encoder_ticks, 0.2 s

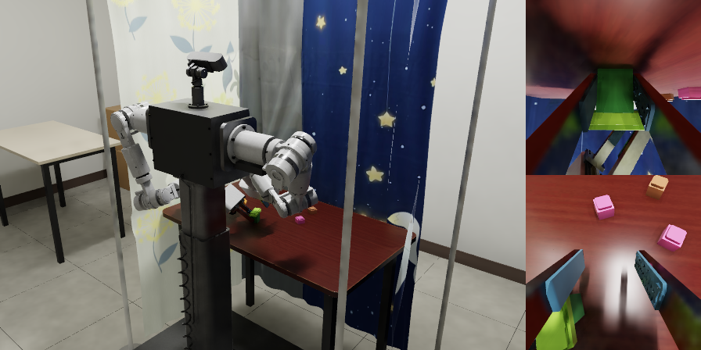R joints -62 112 28 -81 -21 93 58, 414 15 71, 65 4 -75, 5 -100 -1, 51. L joints 81 108 64 84 -35 -89 96, 360 81 16, 29 -78 -56, 94 34 1, 31. Camera -1032 -1150 895, 72 61 -34, 64 -76 0
1341,3323,2368,1122,1810,3103,2713,51,2968,3280,2775,3007,1644,1033,3144,31

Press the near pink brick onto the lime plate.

1398,3331,2433,1247,1790,3123,2843,52,2968,3280,2775,3007,1644,1033,3144,0
